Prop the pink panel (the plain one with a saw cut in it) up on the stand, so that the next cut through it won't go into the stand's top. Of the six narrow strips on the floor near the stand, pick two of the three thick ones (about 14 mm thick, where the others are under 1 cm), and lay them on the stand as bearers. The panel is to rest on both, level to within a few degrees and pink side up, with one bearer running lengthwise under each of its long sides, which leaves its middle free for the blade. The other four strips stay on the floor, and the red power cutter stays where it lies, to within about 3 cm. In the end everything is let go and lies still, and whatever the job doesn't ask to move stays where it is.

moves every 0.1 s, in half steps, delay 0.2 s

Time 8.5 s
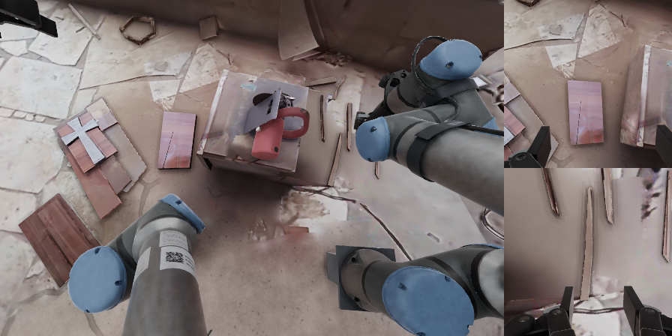C573 R585655324501600503597500475045 L412561324504587549600498496087

R498522506497502501500
R497522503
R498522506
R497518503497500501500
R497518501
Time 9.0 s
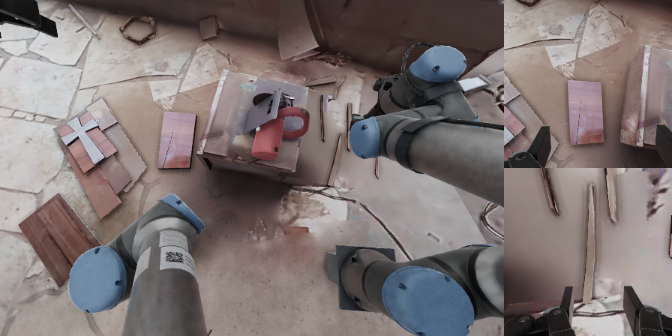C573 R585661325500600501597500474045 L412561324504587549600498496087

R497516503
R499514504498502499500
R499512502
R499510502
R499510504
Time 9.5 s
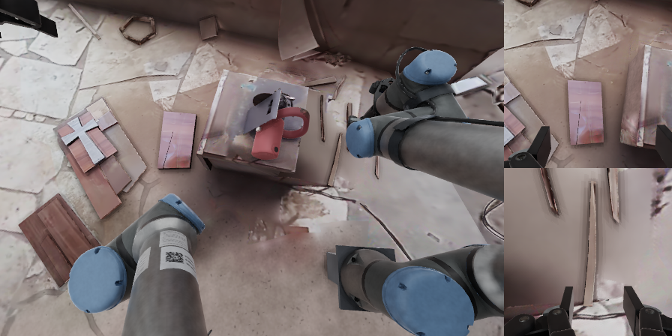C573 R584665325500600499596500474045 L412561324504587549600498496087

R499510504497500501500
R497510501
R497508501
R499506502
R499506502
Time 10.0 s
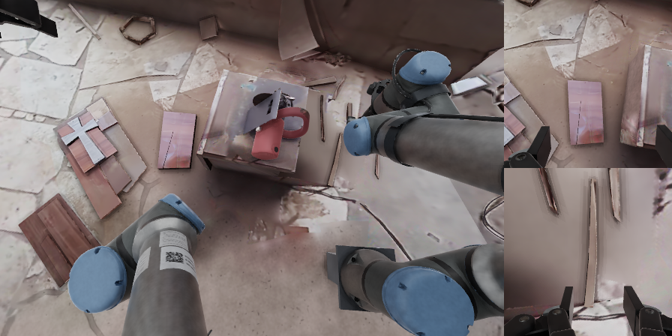C573 R584667326499600498596500473045 L412561324504587549600498496087

R499506502
R499506502
R499506502
R499506502
R498506499498502499500
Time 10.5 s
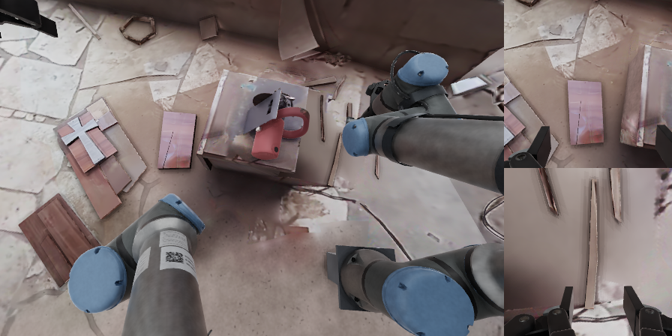C573 R584668326499600498596500473045 L412561324504587549600498496087

R498506499
R497506501
R499506504
R499504504
hold
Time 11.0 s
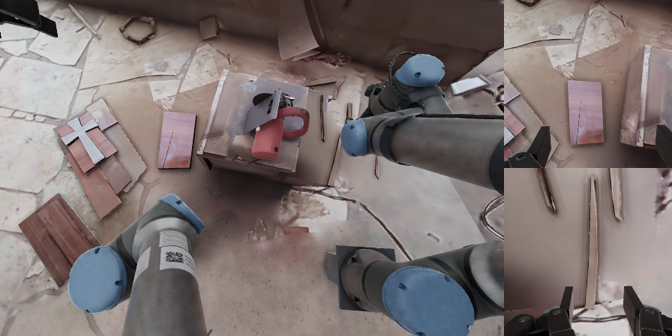C573 R584670326500600497596499472045 L412561324504587549600498496087

hold
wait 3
R500516504
R498558510
R499610513
R502648505
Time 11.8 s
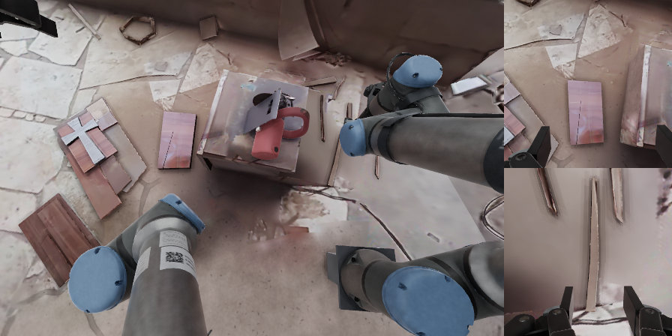C573 R583672327500600497596500472045 L412561324504587549600498496087

R505658491
R507640481
R507596481
R504544489
R502512494
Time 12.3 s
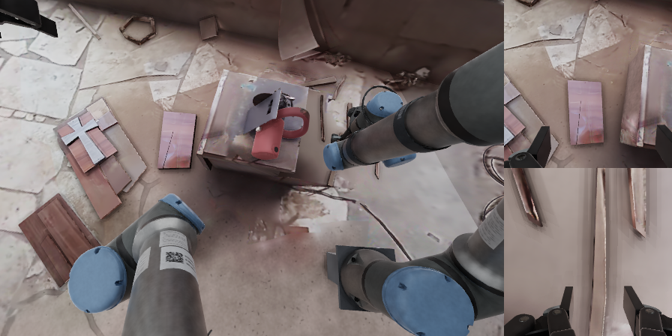C573 R584702327500600497596500472045 L412561324504587549600498496087

hold
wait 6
R500508500
R501514498
R501518498
R500516500
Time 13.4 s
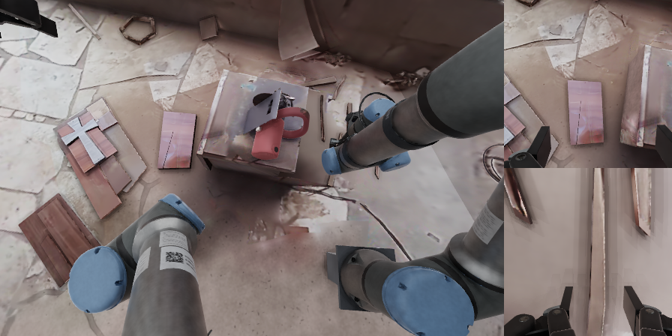C573 R584707325500600497596499472045 L412561324504587549600498496087

R500516500
R500514500
R500512500
R499510502
R499510502
